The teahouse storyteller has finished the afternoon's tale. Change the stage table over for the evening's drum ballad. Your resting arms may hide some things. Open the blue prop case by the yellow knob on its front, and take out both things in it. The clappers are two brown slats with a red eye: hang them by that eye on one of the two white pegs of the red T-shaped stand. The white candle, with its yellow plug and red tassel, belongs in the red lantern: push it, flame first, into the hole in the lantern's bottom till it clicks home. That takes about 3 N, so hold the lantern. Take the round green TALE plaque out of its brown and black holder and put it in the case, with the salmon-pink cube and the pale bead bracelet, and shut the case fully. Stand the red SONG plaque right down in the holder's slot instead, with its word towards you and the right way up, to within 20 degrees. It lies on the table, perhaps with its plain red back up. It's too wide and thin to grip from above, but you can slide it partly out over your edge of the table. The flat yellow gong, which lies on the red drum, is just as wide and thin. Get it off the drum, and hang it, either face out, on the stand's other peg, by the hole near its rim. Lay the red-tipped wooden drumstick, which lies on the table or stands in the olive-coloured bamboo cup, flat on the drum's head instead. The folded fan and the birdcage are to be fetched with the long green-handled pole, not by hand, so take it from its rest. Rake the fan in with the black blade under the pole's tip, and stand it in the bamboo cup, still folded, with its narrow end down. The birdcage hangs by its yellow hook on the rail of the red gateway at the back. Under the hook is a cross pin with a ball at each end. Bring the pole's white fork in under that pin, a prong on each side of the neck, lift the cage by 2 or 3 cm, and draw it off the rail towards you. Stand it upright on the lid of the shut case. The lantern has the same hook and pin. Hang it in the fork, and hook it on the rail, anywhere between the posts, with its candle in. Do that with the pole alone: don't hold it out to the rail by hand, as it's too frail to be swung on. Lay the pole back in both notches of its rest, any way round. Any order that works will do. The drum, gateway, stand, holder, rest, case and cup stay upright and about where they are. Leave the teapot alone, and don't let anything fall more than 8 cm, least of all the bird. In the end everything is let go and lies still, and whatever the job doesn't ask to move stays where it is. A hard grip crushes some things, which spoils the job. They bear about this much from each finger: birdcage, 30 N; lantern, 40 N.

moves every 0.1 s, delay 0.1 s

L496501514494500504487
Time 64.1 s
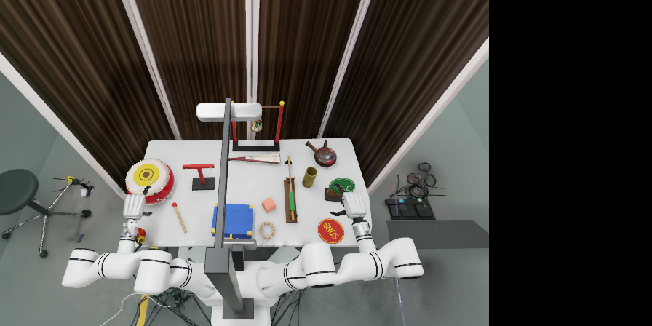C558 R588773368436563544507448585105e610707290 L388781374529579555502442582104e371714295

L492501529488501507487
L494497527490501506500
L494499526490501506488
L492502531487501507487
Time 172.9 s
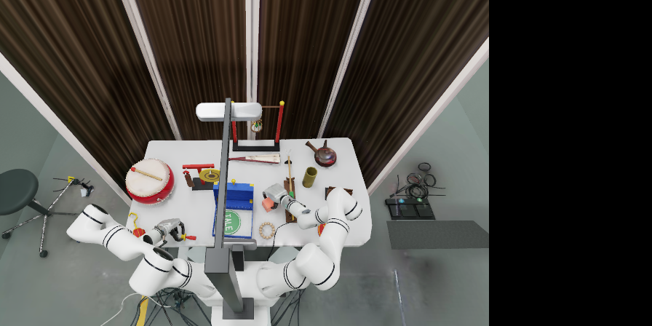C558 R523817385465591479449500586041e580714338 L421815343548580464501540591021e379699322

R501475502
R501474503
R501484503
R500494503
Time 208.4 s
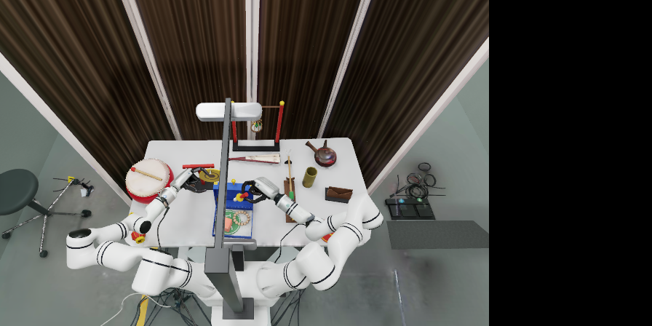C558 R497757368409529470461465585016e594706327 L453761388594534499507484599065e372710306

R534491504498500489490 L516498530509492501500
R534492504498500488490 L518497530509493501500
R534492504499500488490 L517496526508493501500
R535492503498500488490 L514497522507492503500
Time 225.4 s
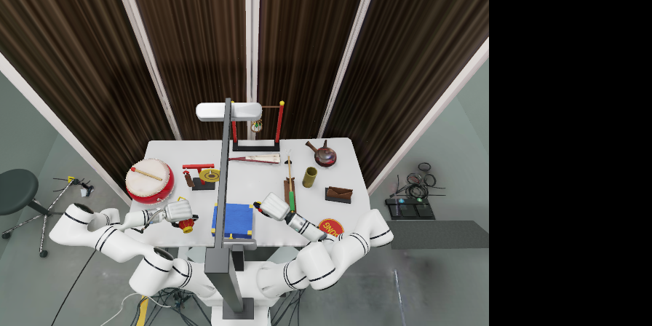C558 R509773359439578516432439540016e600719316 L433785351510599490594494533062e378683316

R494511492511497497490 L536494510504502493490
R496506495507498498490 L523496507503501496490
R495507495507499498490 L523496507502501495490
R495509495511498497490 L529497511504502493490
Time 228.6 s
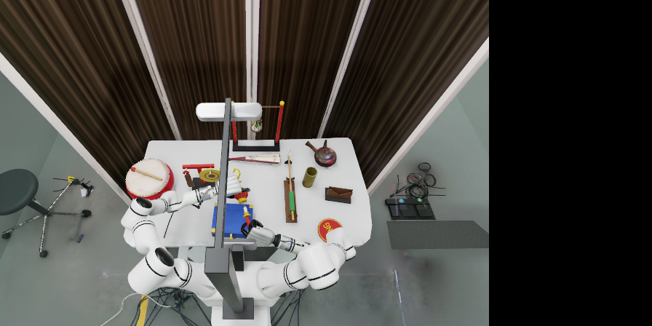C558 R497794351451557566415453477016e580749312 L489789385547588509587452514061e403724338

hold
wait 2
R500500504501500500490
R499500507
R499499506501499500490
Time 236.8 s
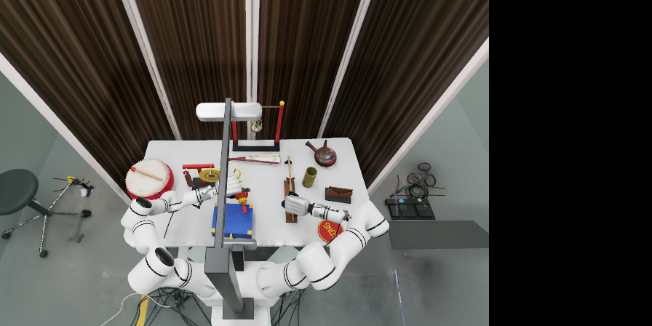C558 R549802381501586550400500503043e596715323 L489789385547588509586452514061e403724338

R501510502
R501508502
R501507502
R501507502
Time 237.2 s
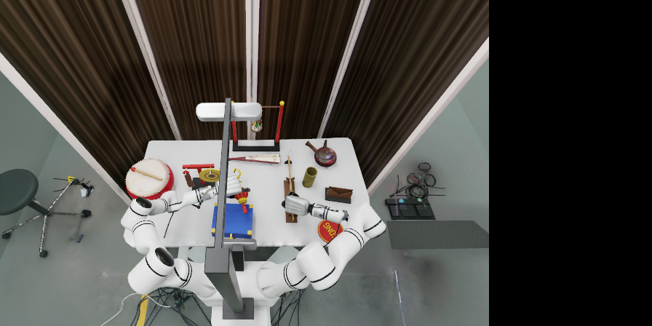C558 R550805383502587550400500504043e595718323 L489789385547588509586452514061e403724338

R501507502
R501507502
R500504501
R499502499
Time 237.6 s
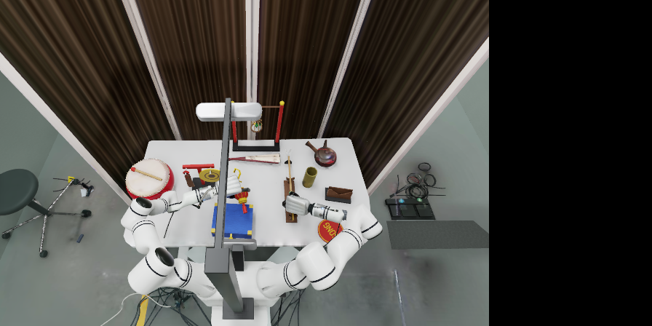C558 R551808384502587550400500504043e594721323 L489789385547588509586452514061e403724338

hold
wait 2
R499507503499500500500
R499513506
R498516507
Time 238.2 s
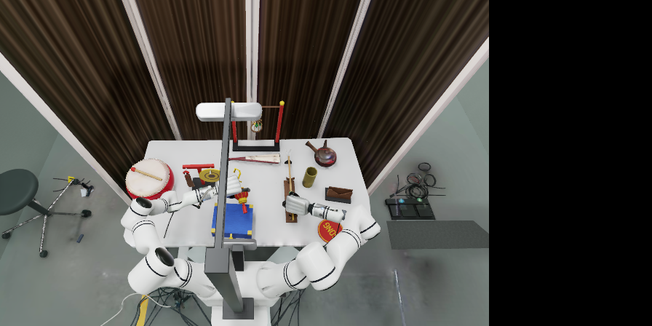C558 R551811385502587549400500504043e592724323 L489789385547588509586452514061e403724338

R498516507
R497509504500500500460
R497503500500500500460
R500500501500500500482
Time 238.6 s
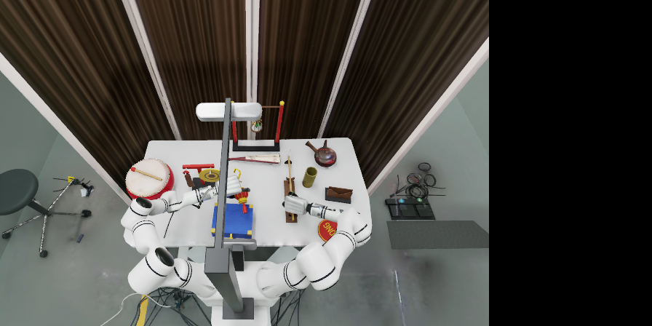C558 R551815386502587549400500504019e589730324 L489789385547588509586452514061e403724338

R501499501500500500487
R500500501500500500487
R500500501500500500487
R500490501
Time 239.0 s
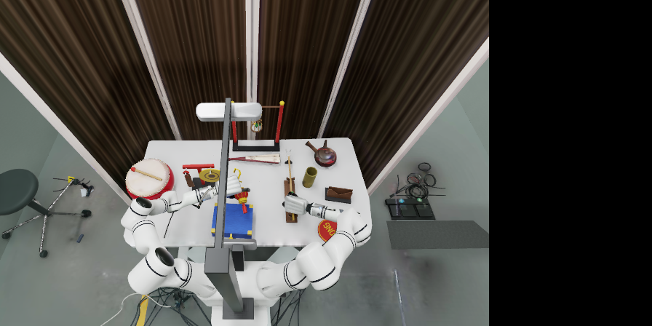C558 R551815387502587549400500504019e590728324 L489789385547588509586452514061e403724338

R500479500
R502473503
R502473504
R501483503
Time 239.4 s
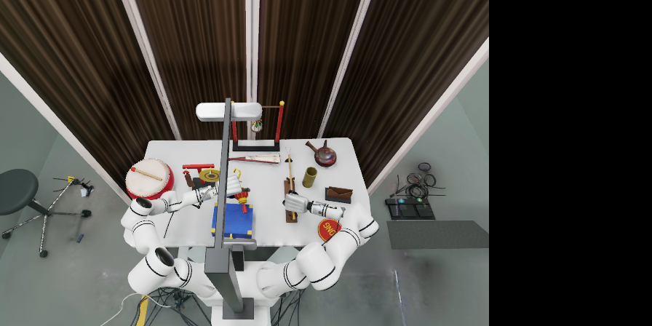C558 R550806386502588548400500504019e592721325 L489789385547588509586452514061e403724338

R501493503
R500499502
R499499502
R499498502
R499498501
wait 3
R500488491500495500490 L499497502506501500490
R500476482499490499490 L497493504512502501490
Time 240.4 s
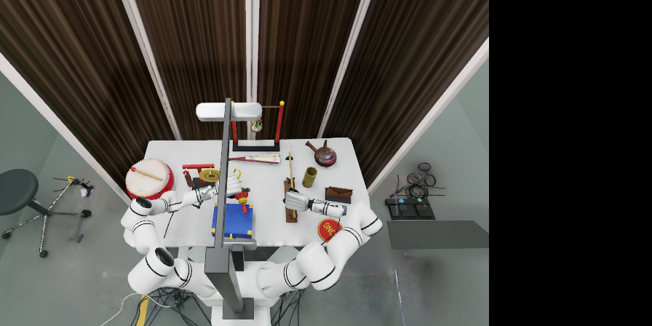C558 R550803385501587549400500501019e594715325 L489788385547587512587452512061e402724338

R501474479498489499490 L498493503512502501490
R501474479498489499490 L498492503512501501490
R500474477499488499490 L498492502512502501490
R500475479499489499490 L497492502511502501490
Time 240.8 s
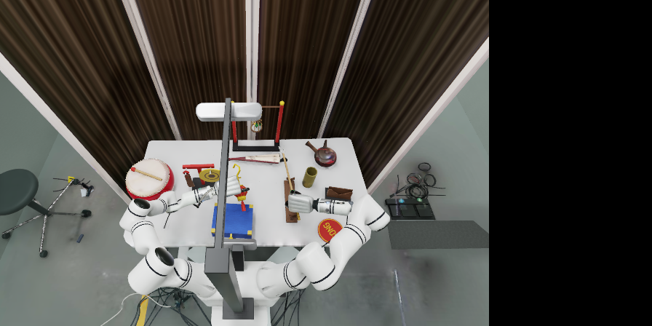C558 R550791377493588547401501485019e595705326 L488785387546585527588452500061e401724337

R501475479498489499490 L497492503513501502490
R501473478498489499490 L498492503513501502490
R500474478499489499490 L498493503511502501490
R500475478499489499490 L497492503512502501490
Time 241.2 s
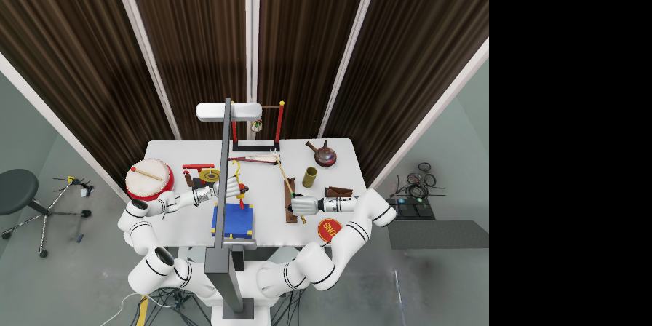C558 R550780368487589544405501470019e595695326 L487782388545579542589456490061e400724337

R501474477498489498490 L498492503513502502490
R501475479498489498490 L498493502512502501490
R501474479498489499490 L498492503512502501490
R500473477498489499490 L498493503513502502490
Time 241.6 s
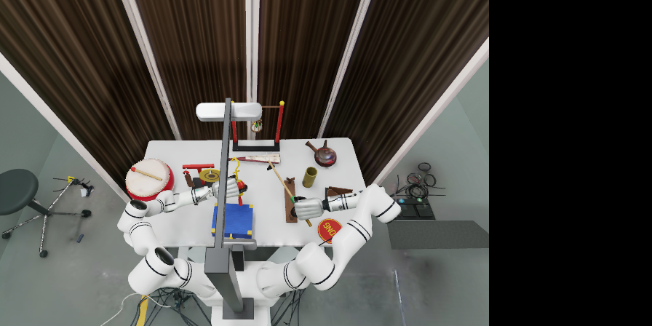C558 R549769359482590539411501455019e594686325 L486779390544571555590461479061e399724336

R500475478499489499490 L498493503512501502490
R501475479499489499490 L497493503512501501490
R501474477498489499490 L497492503513502501490
R500474478498490499490 L498493502512502501490
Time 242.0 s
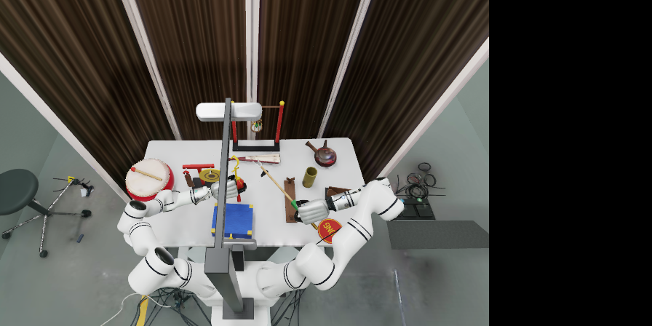C558 R549758350476591534419501441019e592679324 L484775392543560567590468470061e399725336

R500474479498489499490 L499493502512502502490
R501474479498489499490 L499493502512502502490
R501477480499490499490 L498493503511502501490
R501486487499494499490 L499496501507501500490
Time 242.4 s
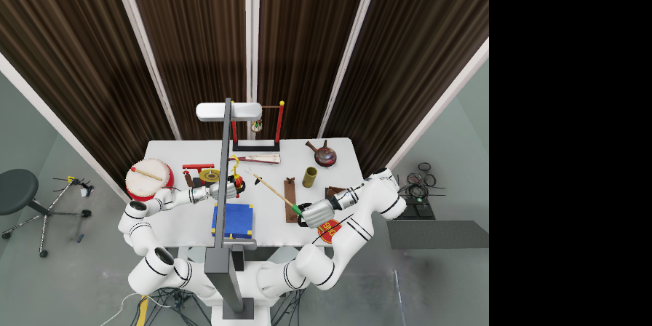C558 R549748342472592529429501429019e589672322 L483772393544548576590476463061e399725336

R493490497499496499490 L500494501511502501490
R486490504499495499490 L499490503517502502490
R489493504500497500490 L498489504517502502490
R496498501 L499491503513503502490
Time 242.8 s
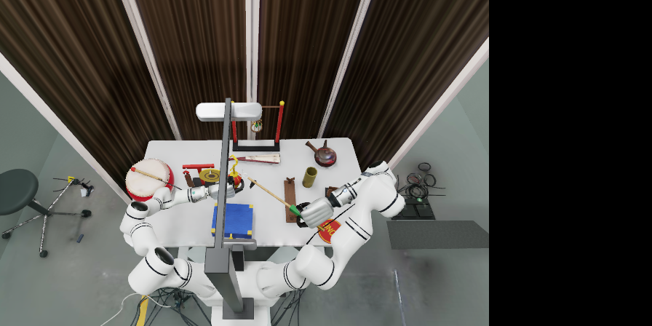C558 R545744342471592527433500426019e587669322 L482769394544532584590487458061e400726336

L500493502511502502490
L502496500507501501490
L501497501506502500490
L500494502509502501490
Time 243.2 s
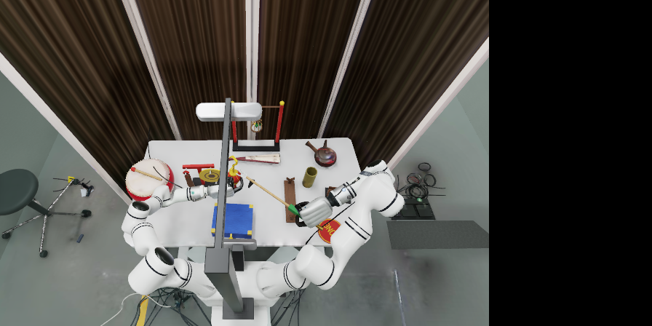C558 R545744342471592526433500426019e587669323 L481767396545522586589494455061e401727336

Re496499503 L501493501510502501490
Re495499504 L500494501509502501490
L501497501505501500490
L502499499
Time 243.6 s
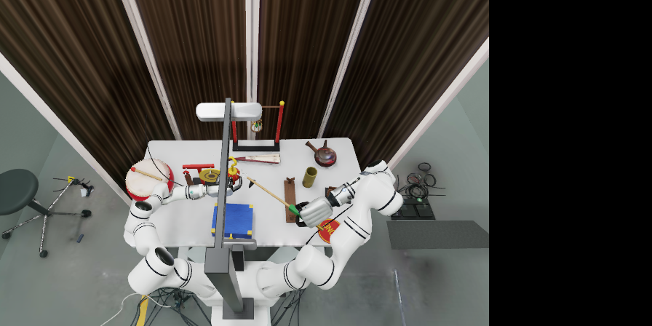C558 R545744342472592526433500426019e586669323 L481765397546513588588501453061e403728336

L502500499
L502499499
L502499499
hold
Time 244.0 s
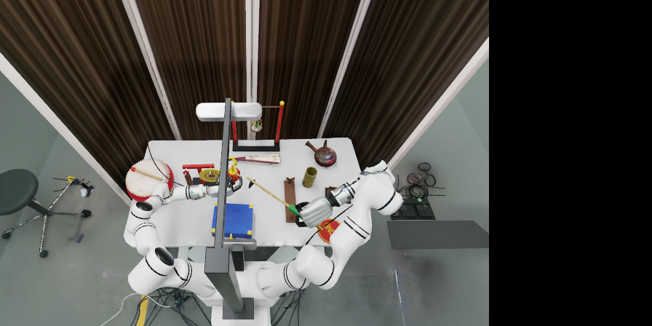C558 R545744342471592526433500426019e586669323 L481765396546513588588501453061e403728337

hold
hold
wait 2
R495500504500500499490
R490501509500500497490
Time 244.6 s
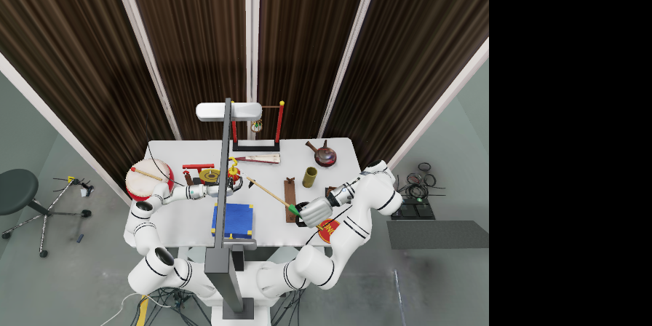C558 R545744342472592526433500426019e585669324 L481765396547512588588501453061e403728337

R488501511
R488500511
R488499511
R488499511
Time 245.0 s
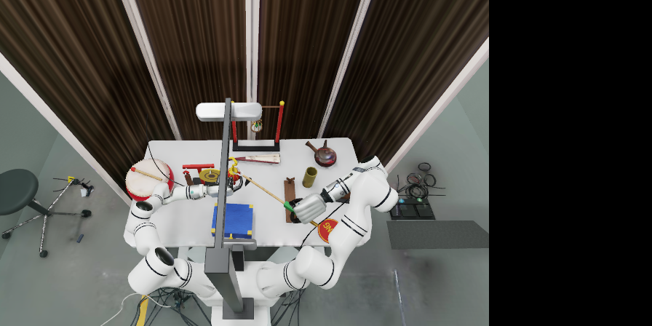C558 R540744347474593526433502426019e583668325 L481765396547512588588501453061e403728337

R492495508
R496491504
R498488502
R499487502
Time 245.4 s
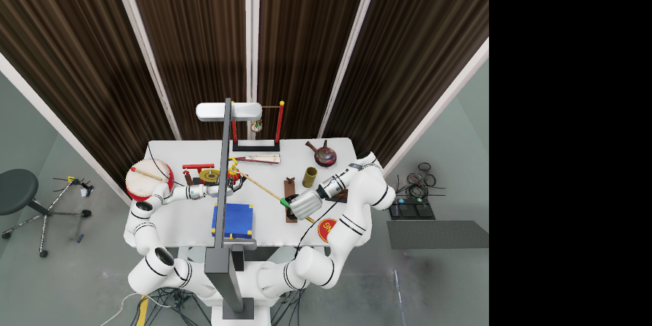C558 R537741348474593526433502426019e582667326 L481765396547512588588501453061e403728337

R500492502 L500500500500500500540
R500497501 L500500500500500500540
L500500500500500500524
L500501500499500500506
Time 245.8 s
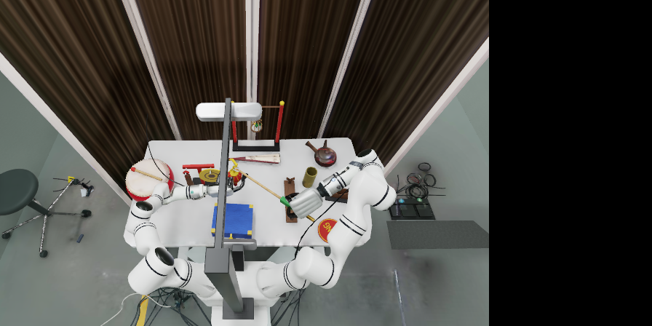C558 R537739348474593526433502426019e581666325 L481765396547512588588501453087e403728337

hold
hold
hold
L495499491
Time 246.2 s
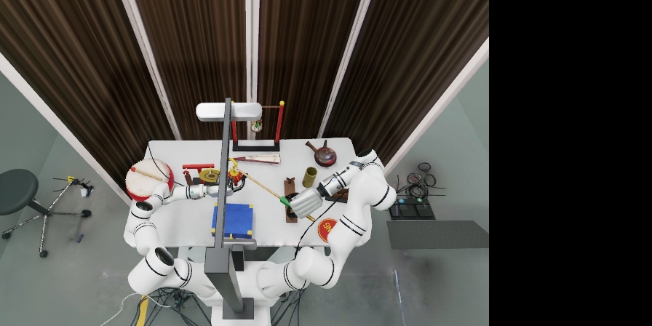C558 R537739349474593526433502426019e581666325 L481765396547513588588500453087e402727336

L490498482
L486500482
L488500485
L491500488
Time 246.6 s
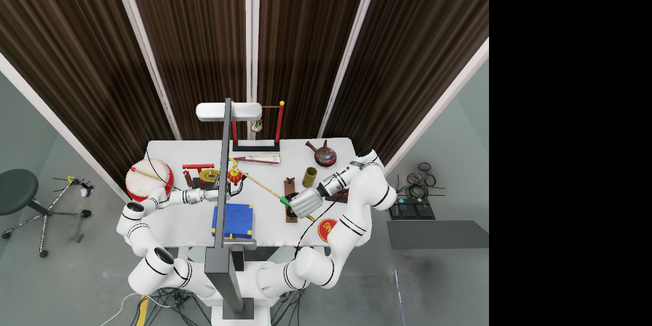C558 R537739349474593526433502426019e581666325 L478763389547512587588500453087e396725334

L494501494
L495501495
L496500493
L495501492
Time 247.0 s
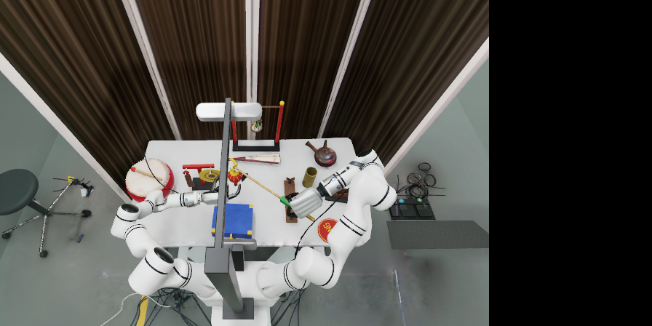C558 R537739349474593526433502426019e581666325 L476763386547513587588500453087e393723332

L495501493
L495501494
L495501494
L496501495
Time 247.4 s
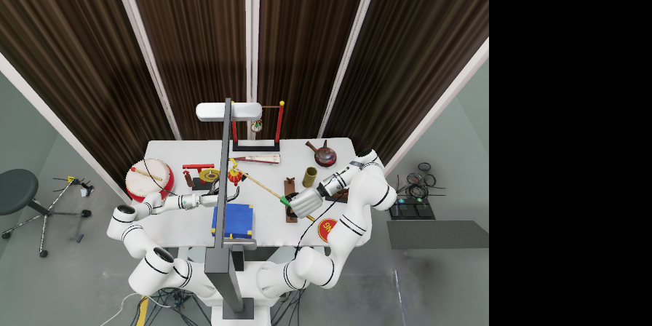C558 R537739349474593526433502426019e581666325 L475762384547513587588500453087e391722331

L497502498
L498502500
hold
hold
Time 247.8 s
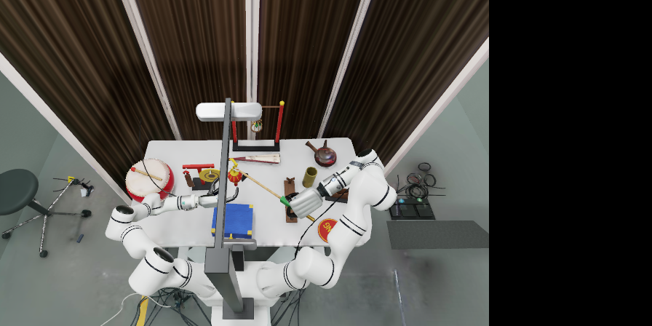C558 R537739349474593526433502426019e582666325 L474763383547513588588501453087e390722330

hold
R497505512501506501490 L485496498496498497500
R494510525501513502490 L471491498492497494500
R494510524501513502490 L472490500493497495500
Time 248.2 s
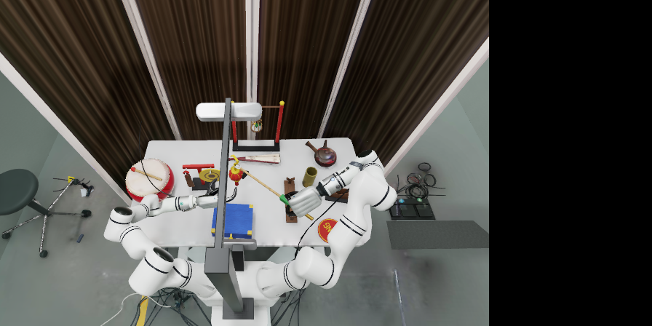C558 R536741354475592530427502432019e582667325 L469761383546517587589494455087e388722328

R494510523502513501490 L472490500494497495500
R493511526502515501490 L468489498492496493500
R495510524501513501490 L471491499494496494500
R495510524501513501490 L472491499494496494500
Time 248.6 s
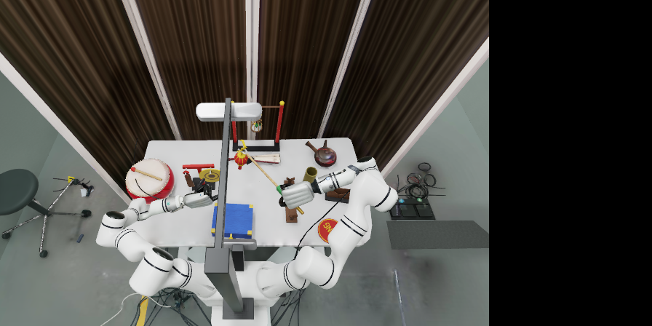C558 R533745364480591536415502447019e583668325 L457757382543522588590482460087e384720323

R493512526502515502490 L468489499492496493500
R495510523502512502490 L471490499493497495500
R495510523501512501490 L472490499493497495500
R492511527502515501490 L468489499492496493500
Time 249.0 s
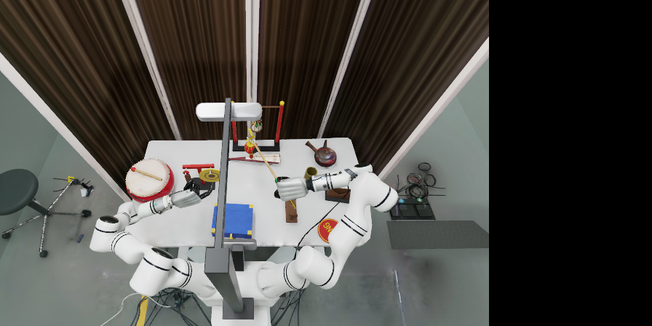C558 R531749374486590542407502464019e583669325 L446753381542529586589469467087e381719319

R493510523502513501490 L471490500494496494500
R494510523501513502490 L486495500498498498500
R494511525501513502490 L496498500
R494510522501512501490
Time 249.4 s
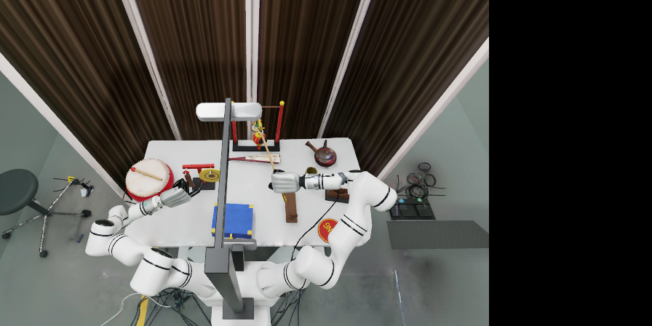C558 R528753384493588546402501483019e584670326 L438751381540531586589463472087e379718317

R497506512501507501490
R497505509500506501490
R497505511500506501490
R497505511501506501490
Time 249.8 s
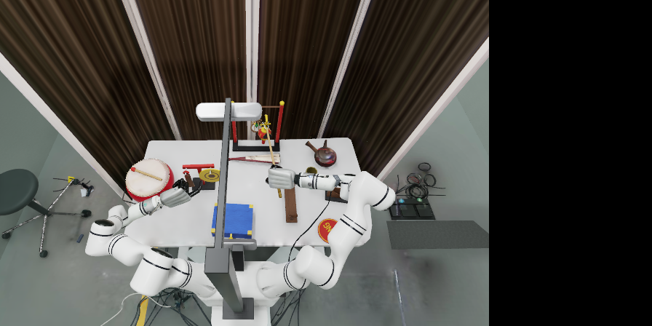C558 R527756389497588548400500493019e584671327 L438751381540531586589463472087e379718317

R497504509501505501490
R498504507500504501490
R498503507500504500490
R498504506500504500490
